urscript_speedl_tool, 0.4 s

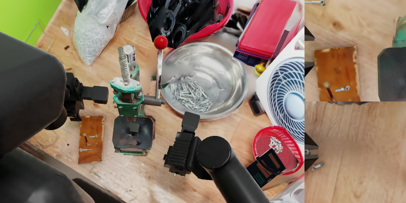R 78 897 201, 0 100 3, 96 1 -30, 9. L -253 897 388, 3 100 0, -7 1 -100, 35. Camera 947, 0 90 43, 100 0 0

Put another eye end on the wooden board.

speedl(in_tool([-0.041, -0.066, -0.011, 0.03, 0.02, 0.52]), a=5) # right
rq_move(255) # right
speedl(in_tool([0.002, -0.105, 0.014, -0.03, -0.02, 0.06]), a=5) # left
rq_move(168) # left
